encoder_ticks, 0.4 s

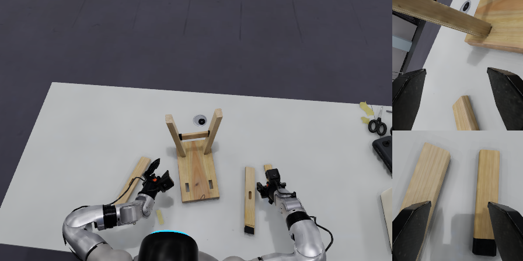R joints -62 -87 89 3 98 21 1, 328 -276 56, 61 14 -78, 22 -97 0, 51. L joints -50 58 -75 -31 -38 43 42, 351 87 100, 92 -24 -32, -40 -46 -79, 55. Camera -30 -50 1043, 49 3 -87, 6 -100 0
1344,1054,3065,2083,3158,2282,2064,51,1478,2704,1190,1693,1615,2541,2525,55

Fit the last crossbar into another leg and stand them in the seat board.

1338,1144,2977,2314,3098,2476,2172,50,1662,2923,1298,1589,1498,2326,2499,56
